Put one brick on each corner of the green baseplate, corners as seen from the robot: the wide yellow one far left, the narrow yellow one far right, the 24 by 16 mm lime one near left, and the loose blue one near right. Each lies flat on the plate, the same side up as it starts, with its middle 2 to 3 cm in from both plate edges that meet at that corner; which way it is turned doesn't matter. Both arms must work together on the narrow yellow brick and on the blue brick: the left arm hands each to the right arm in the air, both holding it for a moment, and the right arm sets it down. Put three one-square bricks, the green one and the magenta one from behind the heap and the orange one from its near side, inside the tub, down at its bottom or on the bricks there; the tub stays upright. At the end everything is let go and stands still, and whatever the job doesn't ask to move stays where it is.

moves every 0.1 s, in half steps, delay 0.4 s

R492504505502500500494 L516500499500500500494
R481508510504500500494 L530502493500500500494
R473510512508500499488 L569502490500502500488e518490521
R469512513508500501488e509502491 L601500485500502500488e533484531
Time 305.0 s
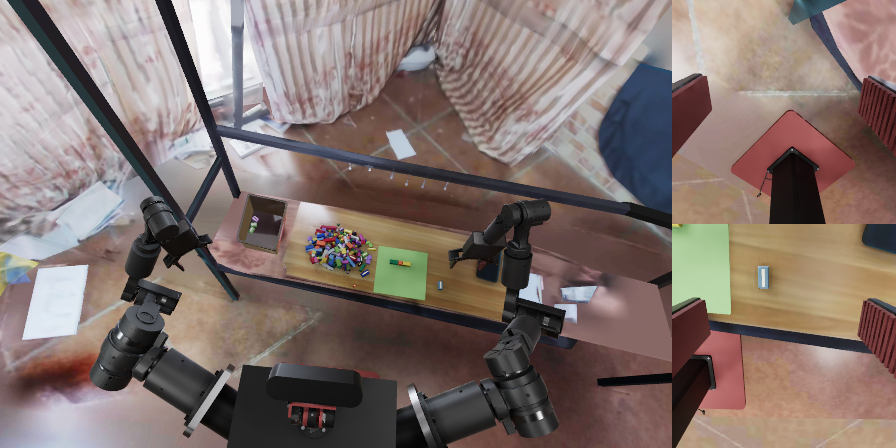C562 R613807373498600500600502494087e635775325 L389806373501600500581499559087e360779338

R456518520512498501488e509504489 L617506508504514498488
R448524526514496499488 L627512531508524495488
R440526529516498499488 L621516554510532495488e533476535
R434526530518498498488 L614520571513540493488e521472532
R430526532518498500488 L605522577516538495488
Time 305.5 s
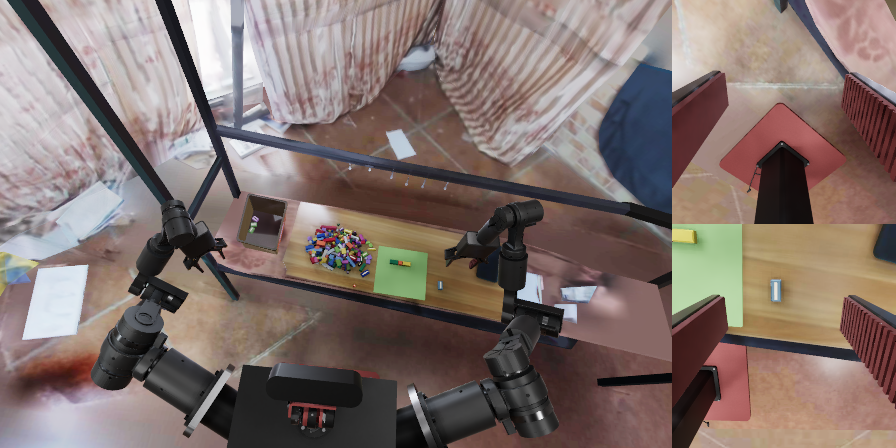C562 R607808376498600506600502493069e634776325 L406806372502600501581498558069e366777343

R428528532518498500490e483514489 L607522577516536495488
R426528532520498498495e485512489 L609522577516538497488
R426528532520498498500 L609522575518536496488
R426528532518498500500 L609524575518536496488
R426528532518498500500 L609526575518538498488
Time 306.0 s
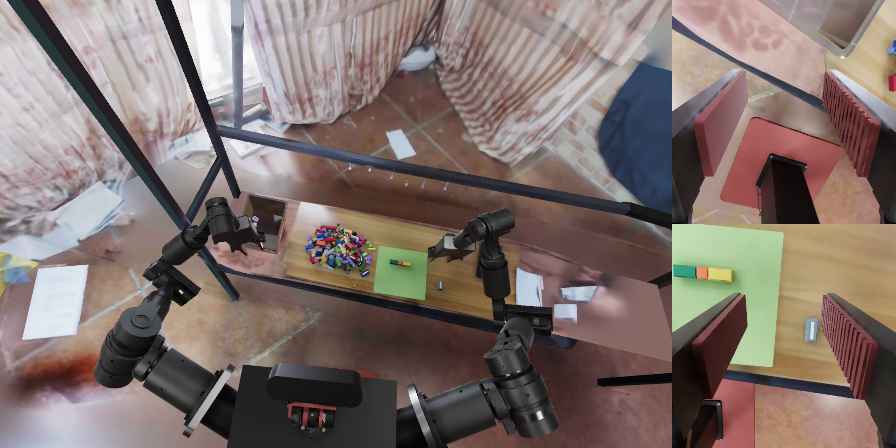C562 R593815385500598521600501494045e629781322 L437810389510599511596487526046e376772351

R422528533520498500500 L607532575518536500491
R420528533520498498500e475512492 L607540575520534500494
R417530535520498498500e473508494 L605546573520534500500
R415530537522496498500 L602548572520534500500
R409532538522496500500 L602548572520532502500
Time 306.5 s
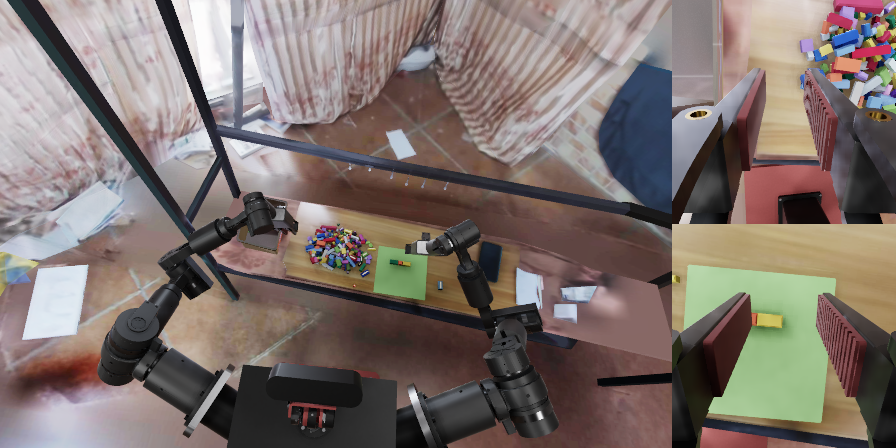C562 R574823396502592540600500494042e622785319 L470817412520595524597484483021e390767356

R407536538522496500500 L604548571520532504500
R405542536524498500500 L598552568520530504500
R403546534524498500500 L592556563520526504500
R435556514514496501500 L551562532510514503500
R467562493 L514566503502504500500
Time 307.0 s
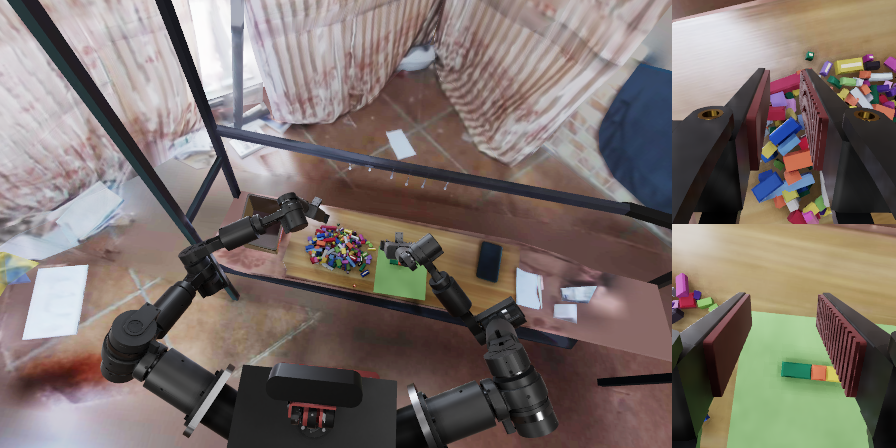C562 R556830407504583556600499495042e615788316 L496828430527590533587492451019e404763358

R485544487 L498550496
R489526489 L492532497
R489510493 L496516496
R490502495 L496508498
R490500495e502496506 L496506500
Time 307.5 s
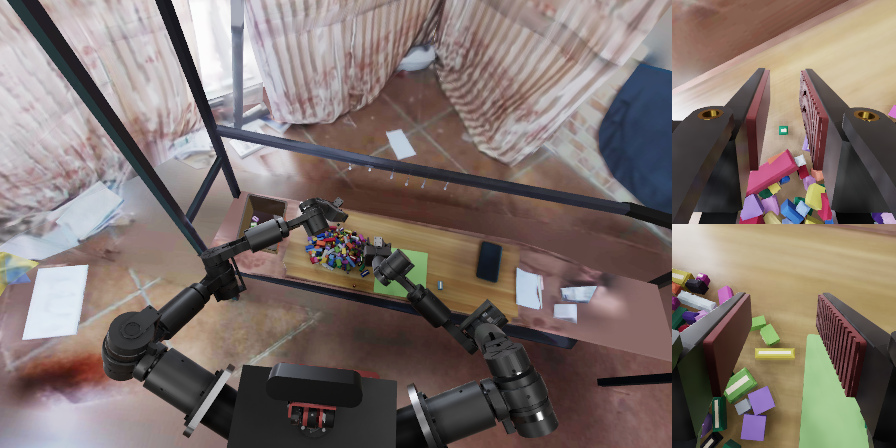C562 R543843413504574567600498496042e606792311 L511841440532586539578500437019e419761355

R490498495e502496506 L496504500
R492498497 L496504500
R492500497 L496504498
R494500497
R496498498
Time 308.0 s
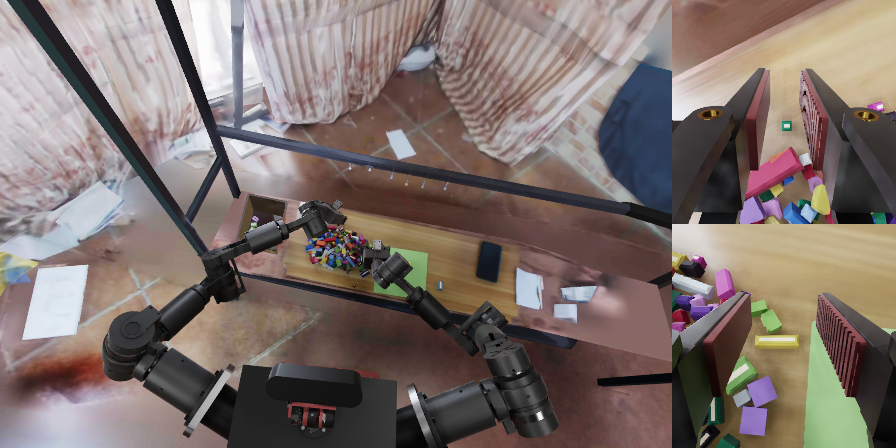C562 R542845412504574567600499496042e606792310 L511844440532586539578500437019e419762354

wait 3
R496506496 L498508498
R494512495 L498516496500498500500
R495518492 L498522496
R497522492 L498522496
R499518494 L495520492
R500514496 L493516491
R500508500500500498494 L491510491
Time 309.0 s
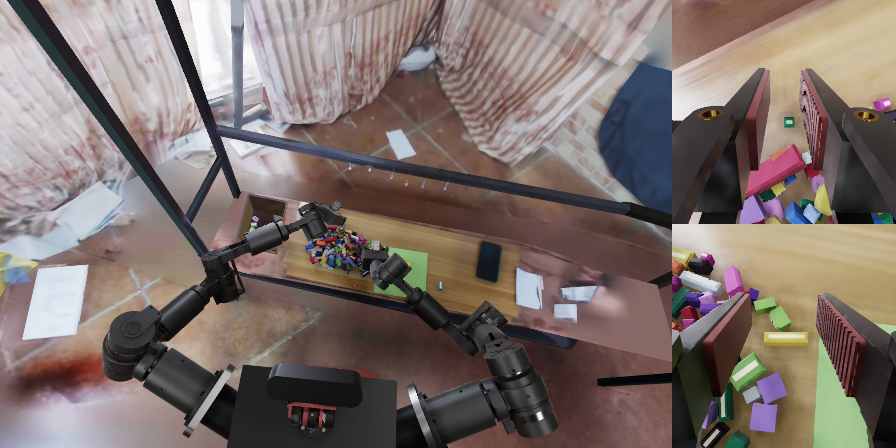C562 R540846411503574567600500496042e606792310 L510846440531586539578500438019e418763354

R500502500500500498494 L493504491
R500500500500500500488 L496500496
R500500500500498500490
R500500500500500500493
hold
